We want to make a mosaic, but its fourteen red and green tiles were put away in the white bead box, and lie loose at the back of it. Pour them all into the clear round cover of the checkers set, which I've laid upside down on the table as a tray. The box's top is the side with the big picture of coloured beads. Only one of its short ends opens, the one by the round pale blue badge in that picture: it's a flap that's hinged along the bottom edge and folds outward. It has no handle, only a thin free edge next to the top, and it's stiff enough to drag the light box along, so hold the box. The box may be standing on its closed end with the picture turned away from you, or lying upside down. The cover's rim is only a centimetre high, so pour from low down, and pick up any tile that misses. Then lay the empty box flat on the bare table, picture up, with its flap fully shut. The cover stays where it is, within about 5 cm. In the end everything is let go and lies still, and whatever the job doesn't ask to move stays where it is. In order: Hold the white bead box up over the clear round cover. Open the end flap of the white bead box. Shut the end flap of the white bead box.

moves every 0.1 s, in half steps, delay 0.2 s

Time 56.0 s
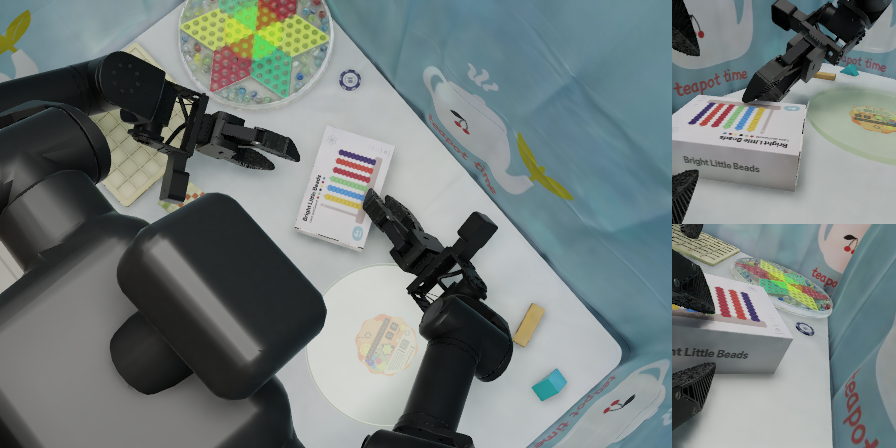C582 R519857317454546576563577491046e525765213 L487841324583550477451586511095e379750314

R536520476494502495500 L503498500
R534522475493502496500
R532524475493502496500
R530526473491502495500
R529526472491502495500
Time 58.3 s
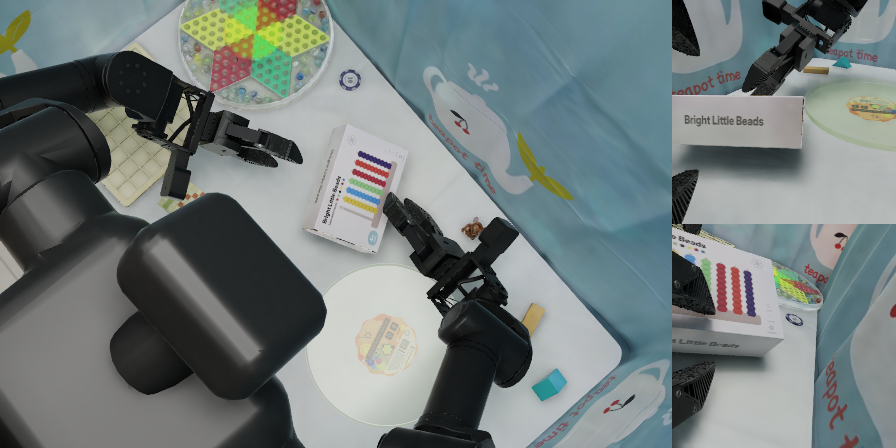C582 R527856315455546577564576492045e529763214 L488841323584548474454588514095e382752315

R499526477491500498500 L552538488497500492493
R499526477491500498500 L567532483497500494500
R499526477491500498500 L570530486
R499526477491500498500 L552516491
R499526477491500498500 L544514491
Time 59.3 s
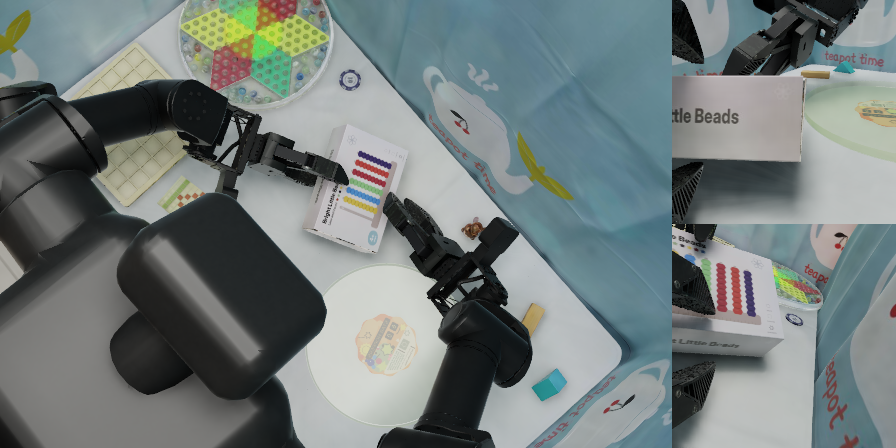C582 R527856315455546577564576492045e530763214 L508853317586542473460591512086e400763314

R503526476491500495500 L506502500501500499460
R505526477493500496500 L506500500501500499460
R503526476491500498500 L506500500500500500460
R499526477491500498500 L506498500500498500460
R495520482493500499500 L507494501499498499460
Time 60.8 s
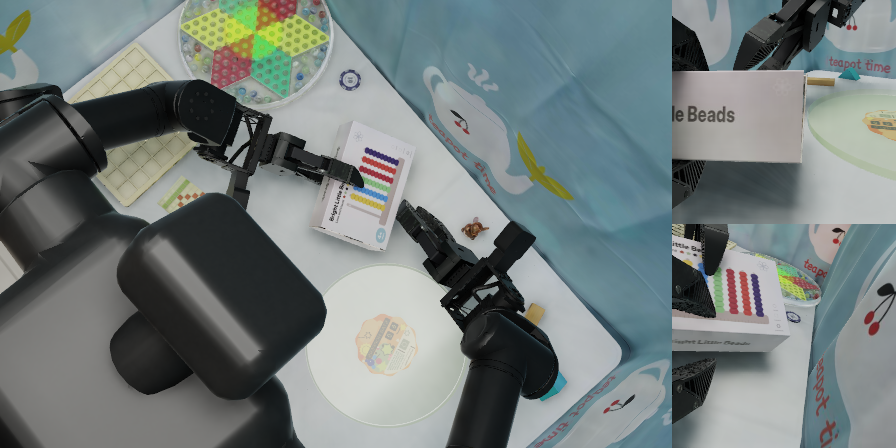C582 R533844309457552574566574486035e536759199 L512847318587541474460591511058e399763313

R493386472493502490489 L500416506480488519490
R493386472495502490491 L500418506477486525490
R495388473495502490487 L506418508477486525490
R492388473493502490491 L513416509475486524490
R495402479494500492488e498496482 L509440505481490518490
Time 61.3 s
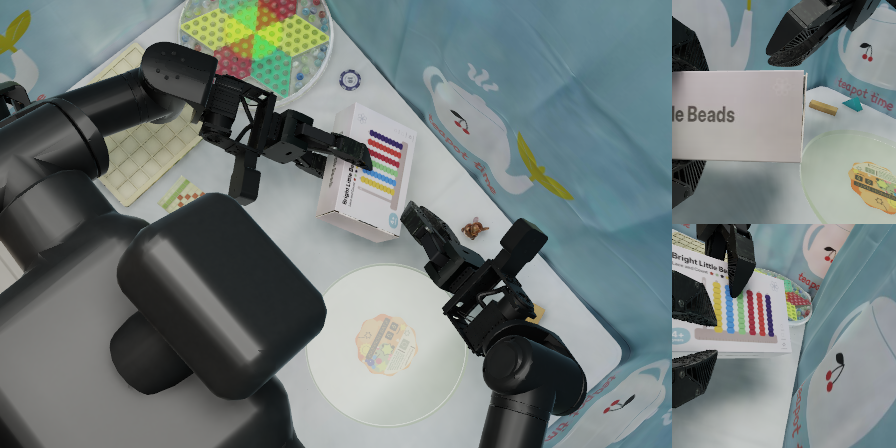C582 R531816303464560571571567479020e539755183 L514826320581553475443582488058e391760310

R496420483497500494492e495500490 L506460503489494512490
R497426489497502494495 L501474501491494513490
R497452492 L501484499495496509490
R498452496500500494500 L499494499
R494446495495502493500 L494502497497500503490
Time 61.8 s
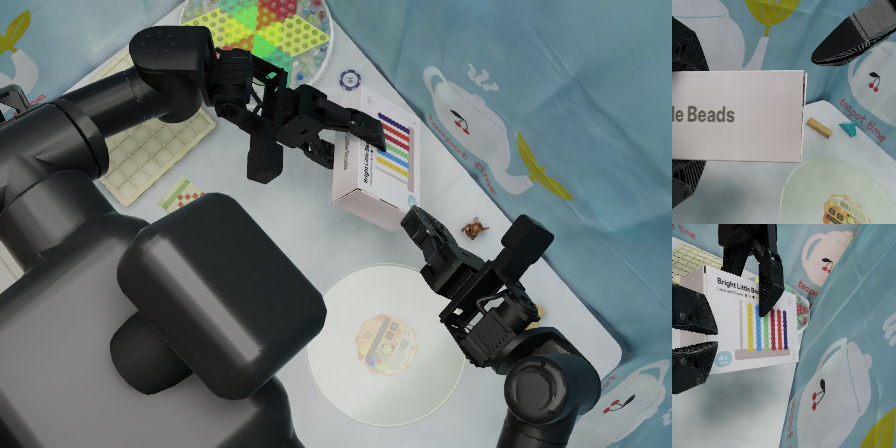C582 R530796299467565568574562476007e540752179 L517813322577558474436573474058e391761308

R496454499497500494500 L494504497
R492488514500500497494 L493508499
R488512525500500497494 L493508499
R483514528 L494508497
R491506516 L494508497
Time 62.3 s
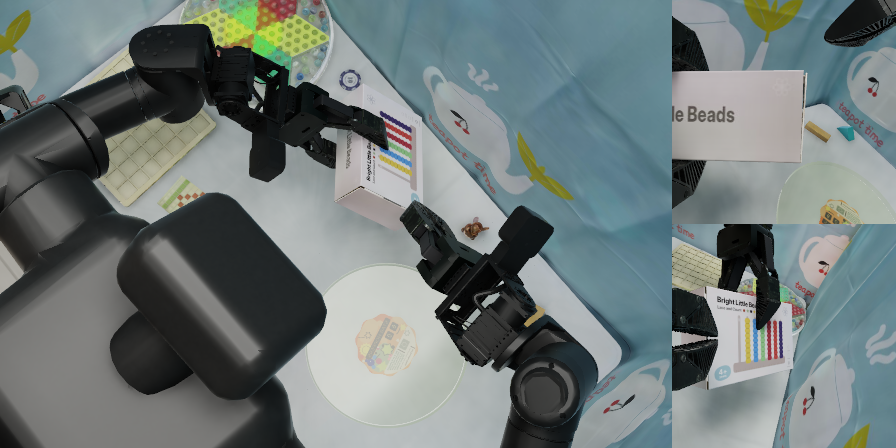C582 R528790301470568567576559474000e542752181 L518812322577558474437572473058e391761308

R495508512 L494508497
R495512512 L496506499
R492512512 L496506499
R495510512 L497504500
R496508510
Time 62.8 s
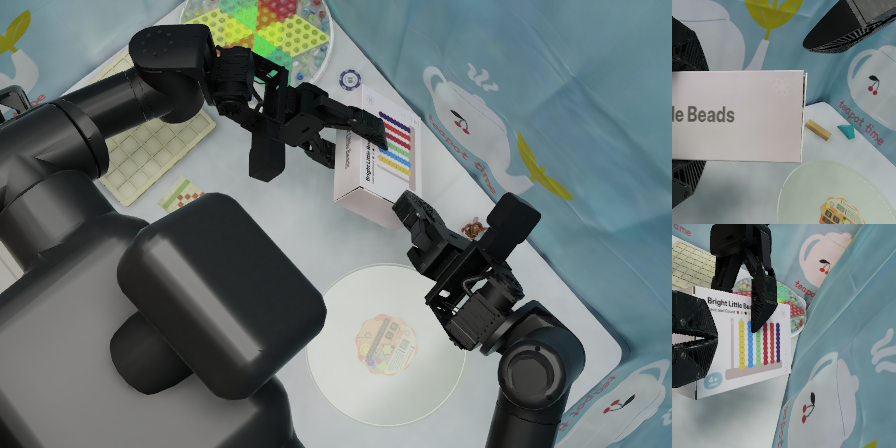C582 R526793304471568567577559474000e541754185 L517813322577558473436572473058e391761308

R496508510
R496506507
R497504506
R499504504
hold
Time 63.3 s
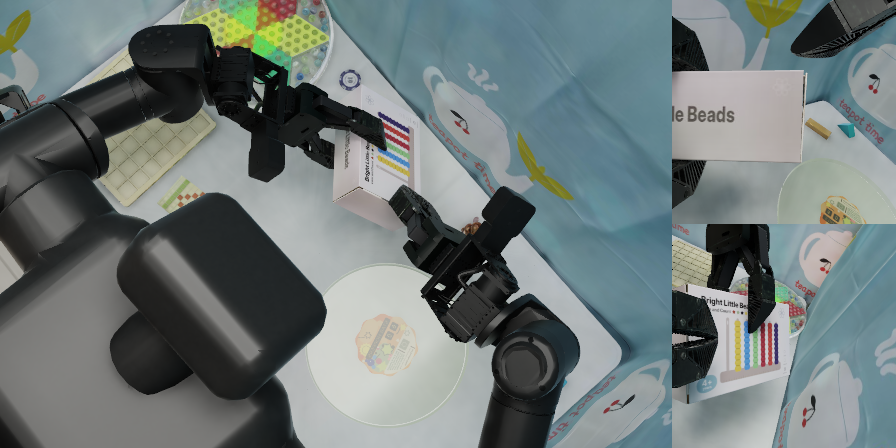C582 R525795306470568567576559474000e540755186 L517813322576559473436572473058e391761308

hold
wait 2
R496508496
R494516492
R485522486
R481526485
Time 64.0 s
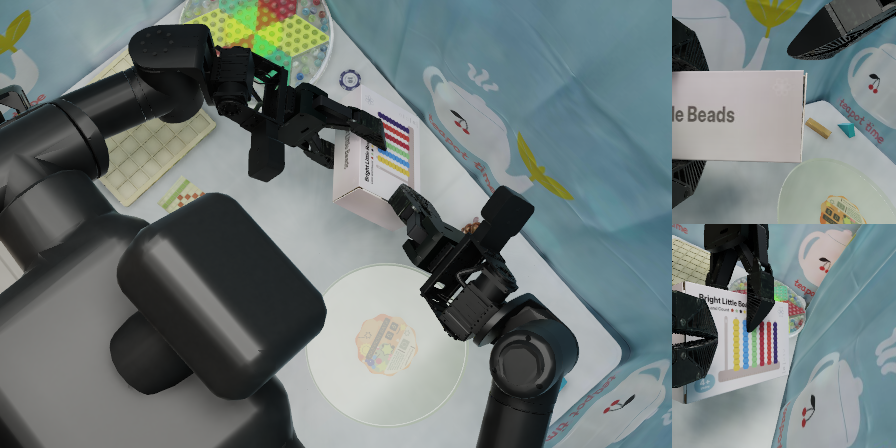C582 R524796306471568567576559474000e539756186 L517813322576559473436572473058e391761308

R478524485
R478520485
R484512479
R483506474 L503494500
R486502471 L504494504
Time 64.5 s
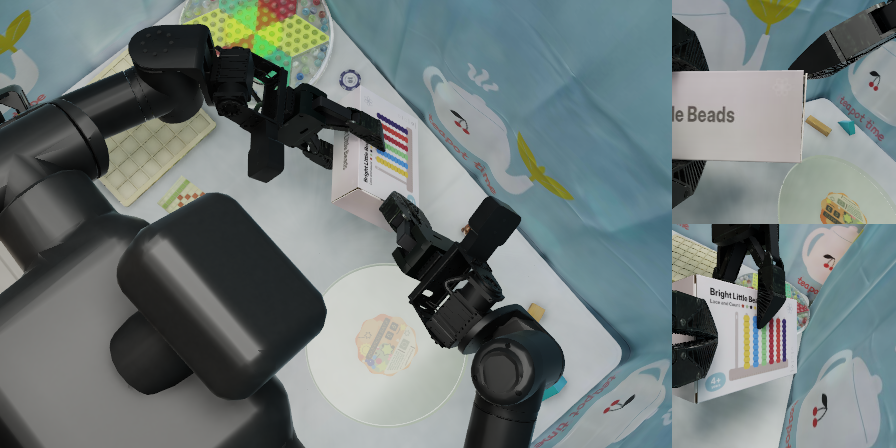C582 R522800304472567568576559473000e536757182 L516814321576559473435571474058e391761308

R487502469 L504494504
R486504468 L503494506
R486504468 L503496506
R486504465 L503496506
R484506464 L504496504
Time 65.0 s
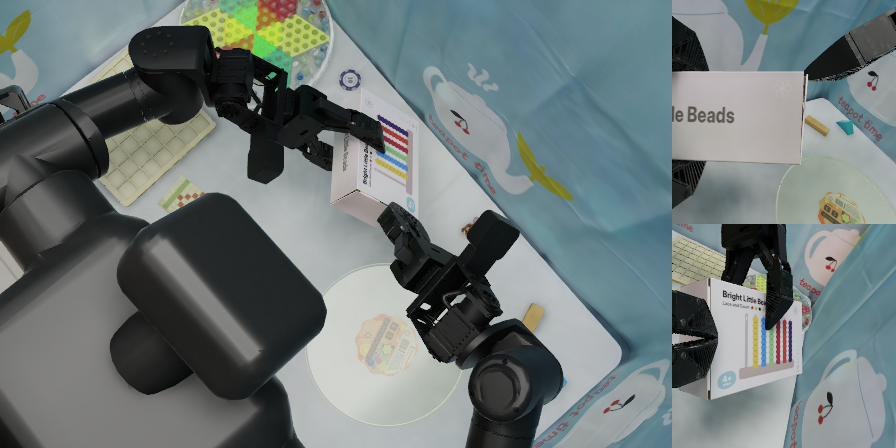C582 R521799299472567568576559474000e535755177 L516814321576559473435571474058e391761308

R479512464 L504496501
R474518463 L503496500
R467524462 L504494498
R463530460494498503500 L504494496
R462532465494498503500 L504494493
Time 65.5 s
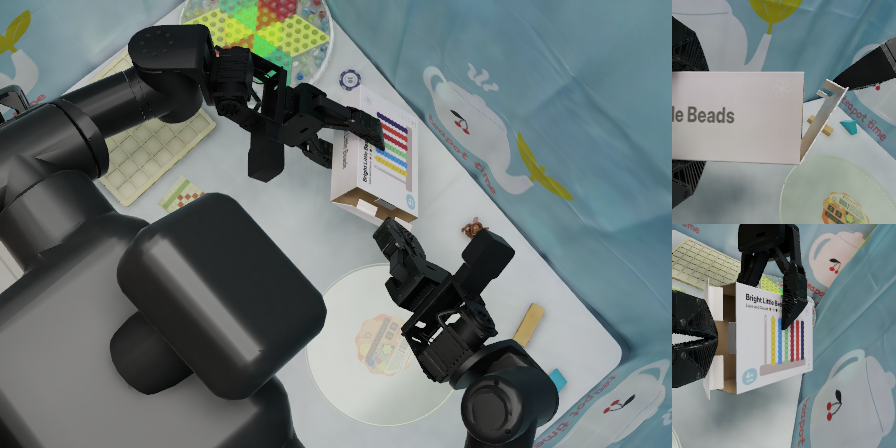C582 R519799294472567569577559474000e533753171 L516814322576560474435571473058e391761308

R466528472 L504492490
R475518483 L504494484
R491496492 L502496483
R508478500 L501498482
R517472505 L498502485
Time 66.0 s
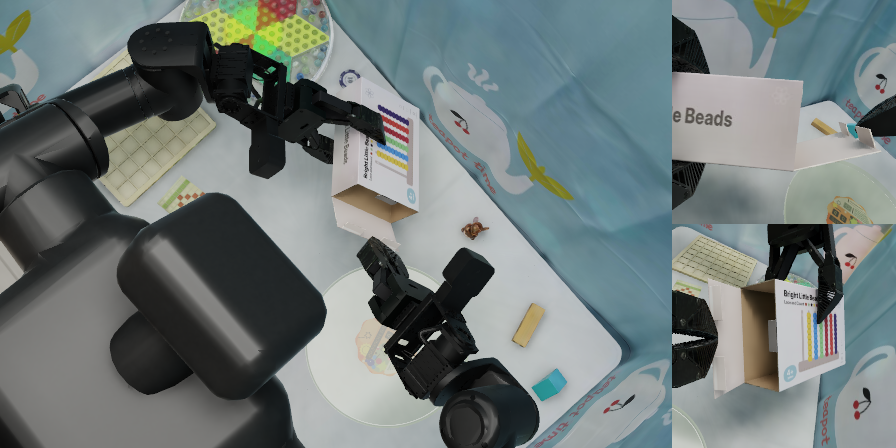C582 R514804288471569566576559473000e530752167 L517813324577559475436572473059e391761308

R519476506 L494510486
R511488500 L492514503
R507496498 L493510505
L496508504
L496506504
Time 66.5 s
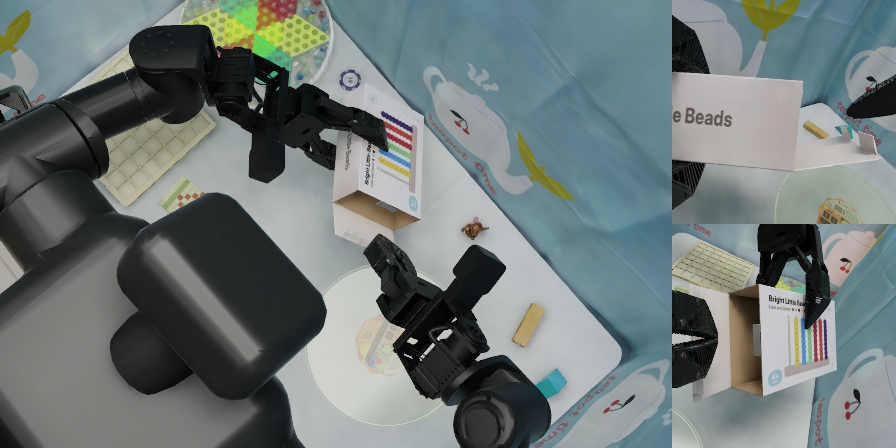C582 R517800289471568567576559473000e532751167 L517812321577558473436572473059e391761308

L497504503
hold
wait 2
R501492490
R505486480
R501496463501500499500 L507508487506502500490
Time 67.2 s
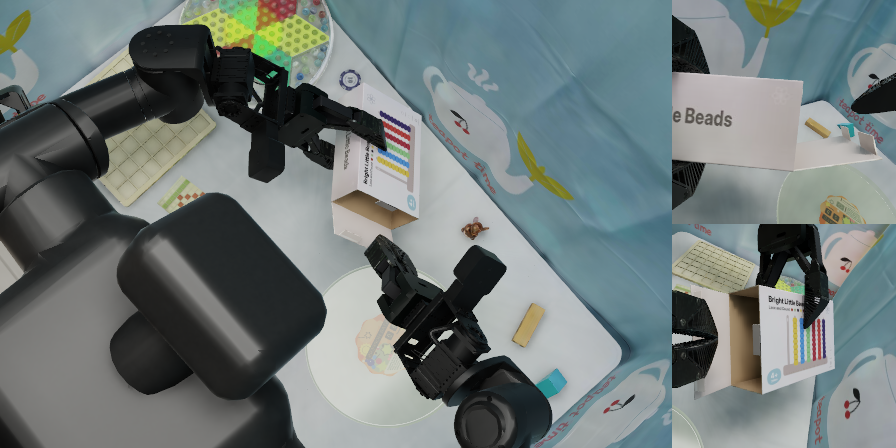C582 R517799288470568567576559473000e532750165 L517813321576559473436572473059e391761308

R492506452504502498500 L512516475510504498490
R477530451506502500500 L524522451514508494490
R466548458506502500500 L530530441520510494490
R462552462504504501500 L529530437517510494490
R463548466504504501500 L529528439518508492490
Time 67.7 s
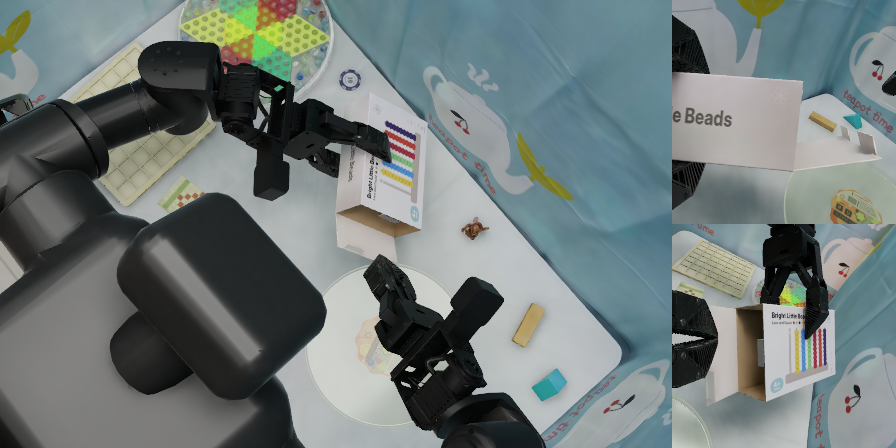C582 R515802280473565571577559476000e527745155 L520819315577560478436576486059e393762305

R463546469506502503500 L529532439520508494490
R461548469506502503500 L530534432520510494490
R474536476 L521520457510506495490
R474532478503502503500 L521520457510506495490
R481532482507504498500 L529528454520508494490
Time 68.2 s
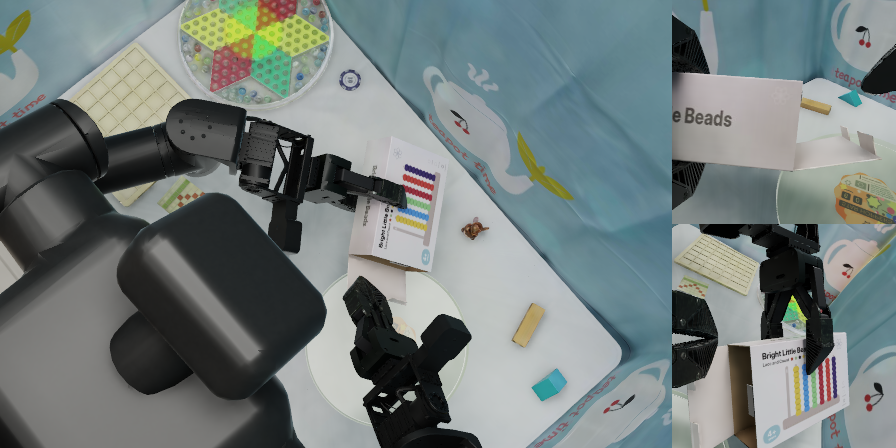C582 R508812273475561575577560477000e517741147 L526827302578559482440580503059e396765298

R469542474504504501500 L533532432520512494490
R477526484 L521516457510506495490
R478530482504504501500 L521516460515510495490
R478536482513504498500 L529526454529516492490e521508506
R466546472510504501500 L528514447529520492490e520506516
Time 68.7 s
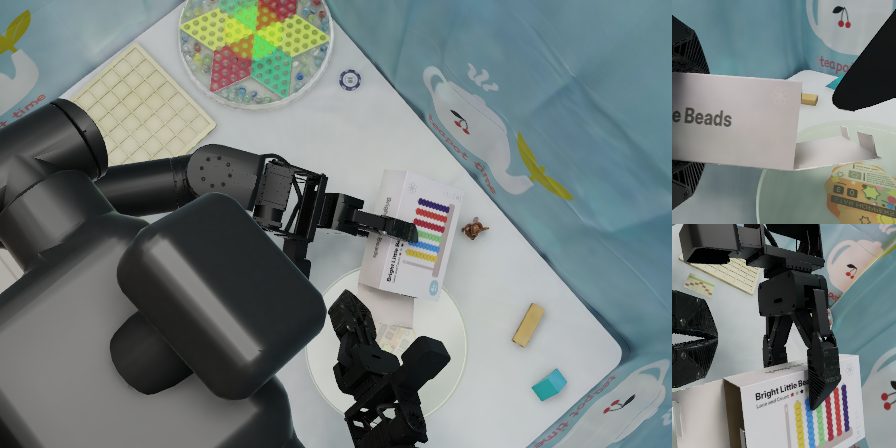C582 R506818271479556580578559480000e511739144 L532834293580559487444580521059e400767295

R471542473510506501500 L518498460528522493490
R475534480511506500500 L513484474527520495490
R475534480508506500500 L515476475527520495490
R480528484510506501500 L515472475524518495490
R481526485511504500500 L510474477521516495490
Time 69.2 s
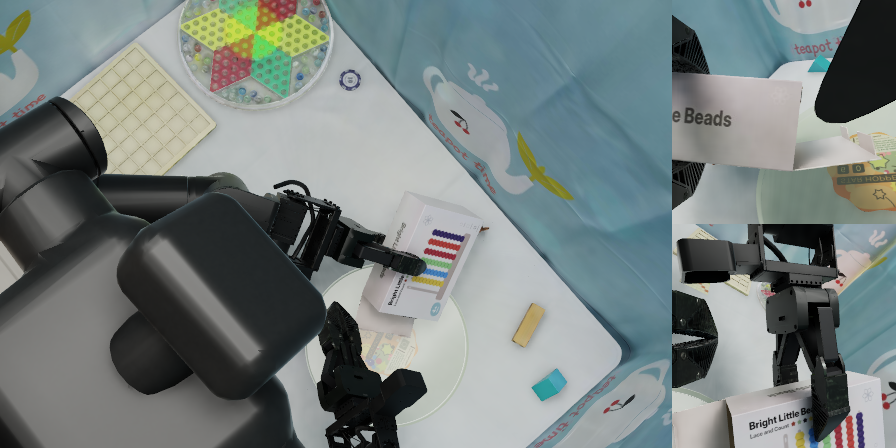C582 R500826266483547587578560483000e502740144 L536835284580558488455573551059e403768298

R484524488510504498500 L508476480515514495490
R485522489511506500500 L506480481514512497490
R487518491511506500500e458516516 L508482486514510497490
R487518491510506498500 L506482484513510495490
R491514495513506498500 L505482486514510497490
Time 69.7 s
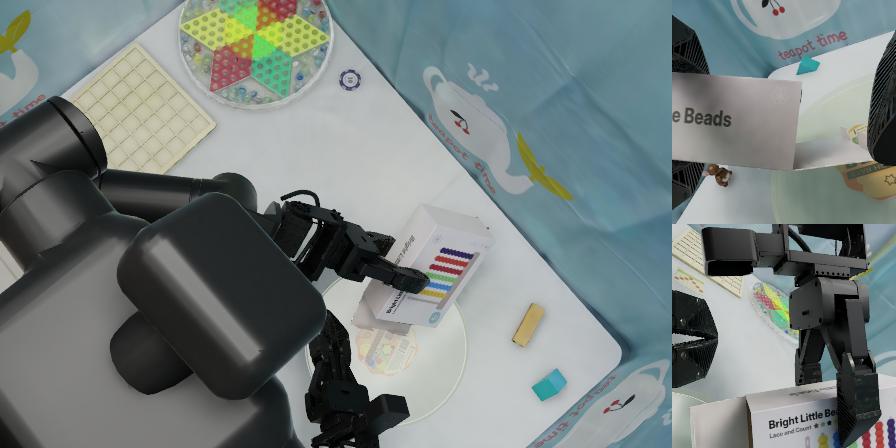C582 R497831263487537592579560487000e493743146 L537830280581558487464565566059e403767301

R490516493513506498500 L504482484513510498490
R491514495511506497500 L505480483511510497490
R490512496511504500500 L505482486514510497490
R491512498511504500500 L505482483515512495490
R494514497513506498500 L503480479515514495490
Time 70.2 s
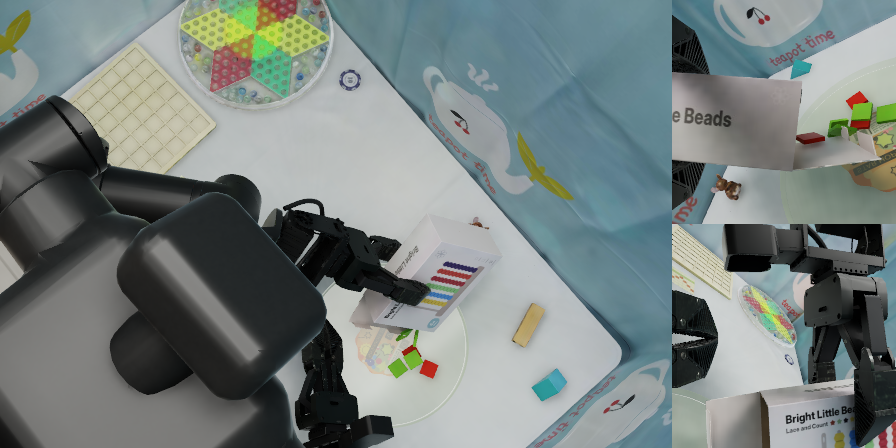C582 R495833261492526596580560491000e486747152 L537827277581558488471557577059e404767303

R493512499510506498500 L503480479517514496490
R494512500506504500500 L503482481514510497490
R496506502507502498500 L504484484511508497490
R497504500506502500500 L502488486510508498490
R496506499506502500500 L504486487510508498490
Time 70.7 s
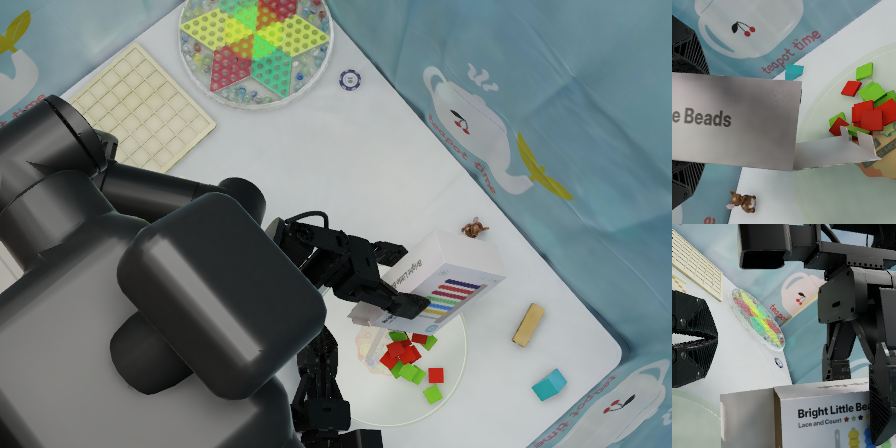C582 R494835260495518598581559493000e482752158 L538824273581557487480547586059e405767305

R496506499507502498500 L502486489511508497490
R497506500 L502488489508506497490
R500504503 L501492493
L503494497
Re513504501 L503494500
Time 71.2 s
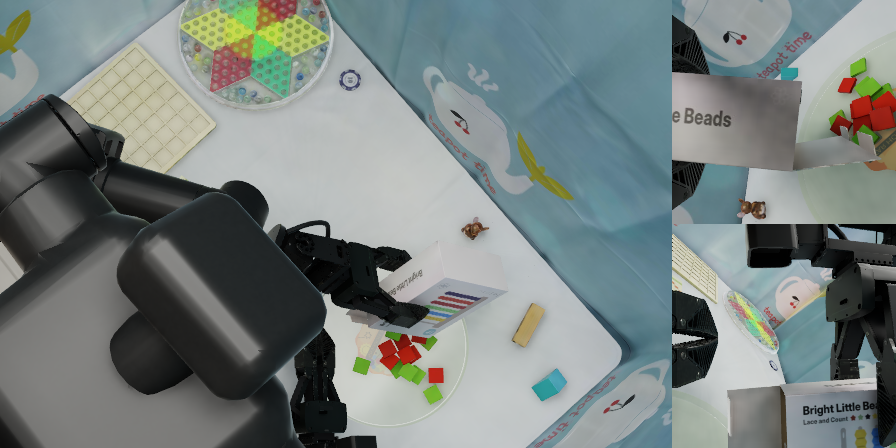C582 R494836260497514599581559494000e481754161 L538822270581557487485541590059e406767307

Re511504500 L501496499
R496502499 L501496499
L501496499
L503496500
hold
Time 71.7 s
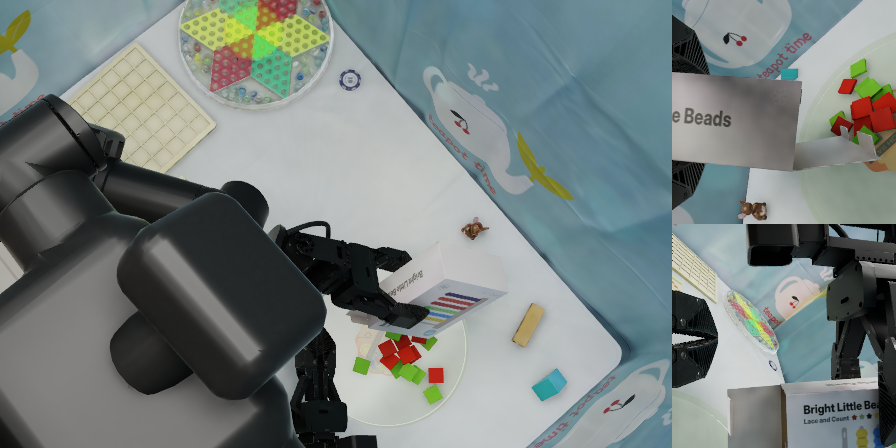C582 R494836260497514599581559494000e482754161 L538822270581557487486541590059e406767307

hold
hold
hold
R505500491 L494498503496498502490
R508500483 L489496509492494500490
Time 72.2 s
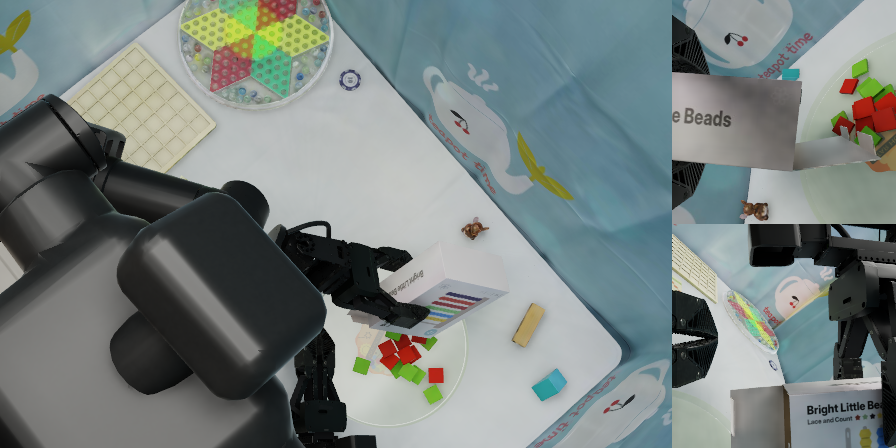C582 R494836260497514599581559494000e482754161 L538822270581557487486541590059e405767307

R509502478 L476494526485486502490
R508504477 L466494534475480504490
R505502486 L462494541472476504490
R500502494 L458496543470474505490
L456500541470474505490
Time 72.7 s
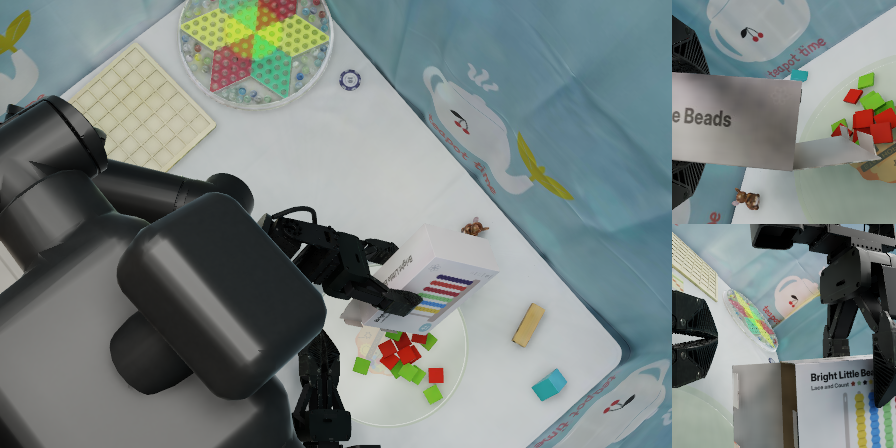C582 R496836256497514599581559494000e483754160 L533819276582556488474555579059e398764306

L456506544470474505490
L455510543470476505490
L456512544472476507490
Re511502500 L456514544472474507490
Re511502500 L458512543470474505490
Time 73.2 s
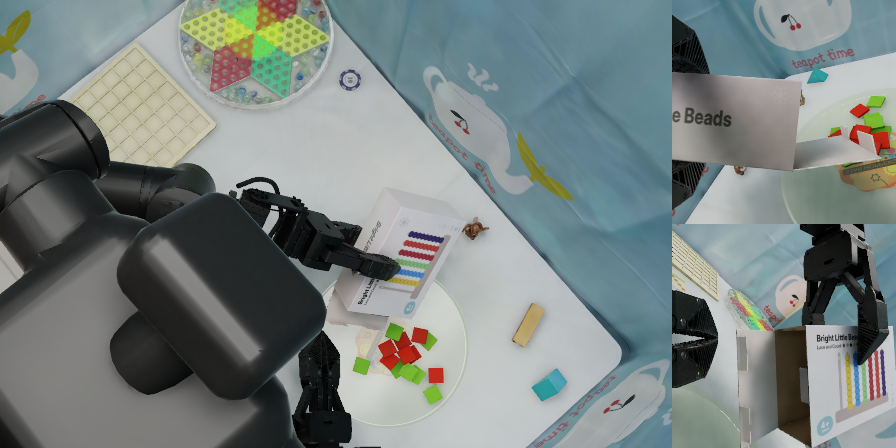C582 R495836256497514599581559494000e483754160 L522820286581557490456572553059e387759304

L455512543470476505490
L456512544472476504490
L473510529485484502490
R501502514 L475510524487486505490
R500502524 L473508524482484505490
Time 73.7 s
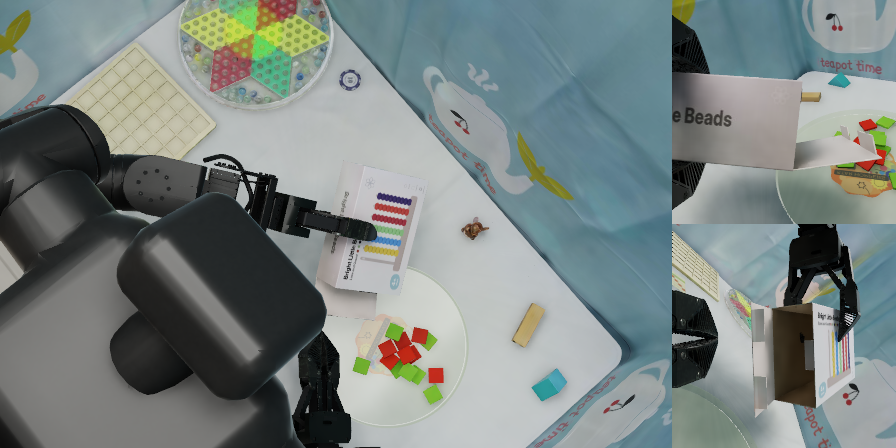C582 R495836256497514599581559494000e484754160 L514822296581558493445580525059e379755302

R500502524 L474508525485486502490
R500500524 L482506516490492502490
R500502524 L488506510494496503490
R499500521 L492504509496496502490
R499500518 L493504507
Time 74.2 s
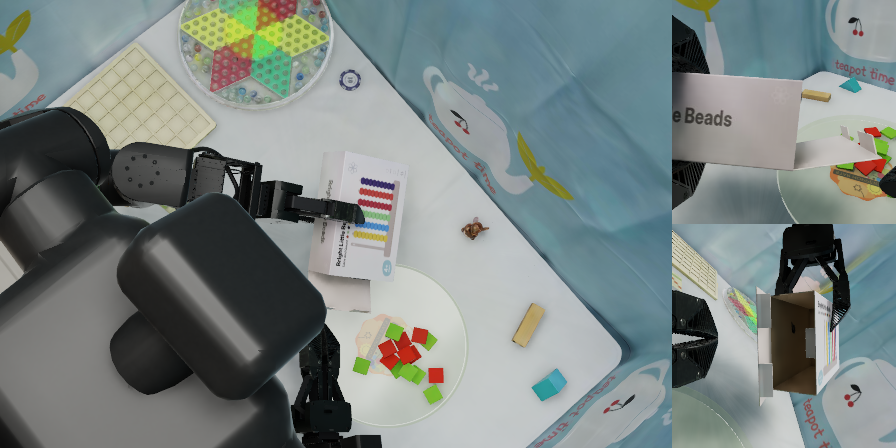C582 R495837261497514599581559494000e484755162 L509823300581559494442581510059e377752301

R498500517 L493504507497498500490
R498500520e513510509 L493504507497496500490
R499500513e513508507 L493506505
R499500507 L496504502
R500502506 L499504501
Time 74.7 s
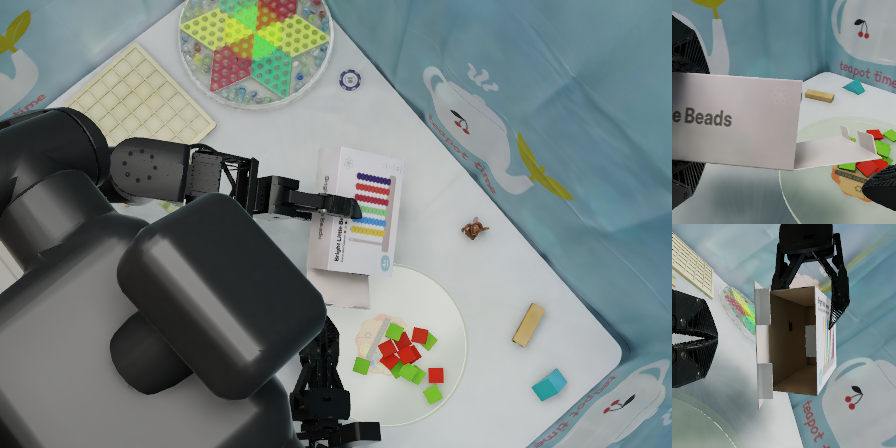C582 R495837265497514599581559494000e485757163 L508823301581558494442581507059e376752301

R499502504 L499502501
L497502503
L499502501
hold
hold
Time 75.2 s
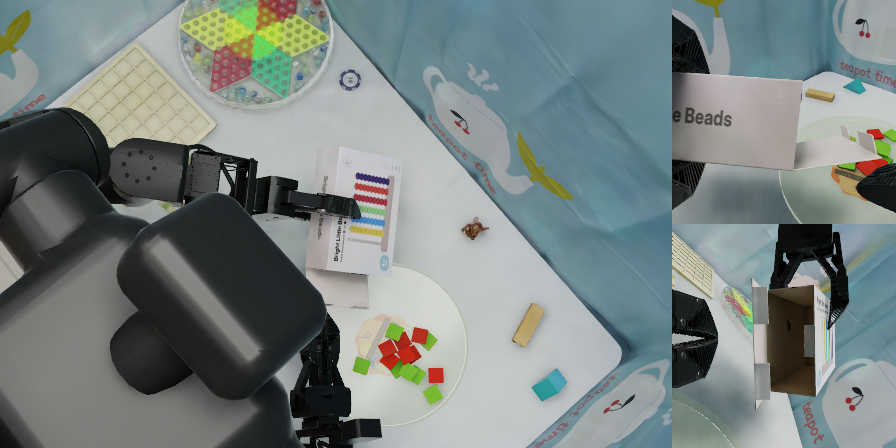C582 R495838266497514599581559494000e486757164 L508823301581559494442581507059e376752301

hold
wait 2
R507496507
R515494514
R525482517
R530474514
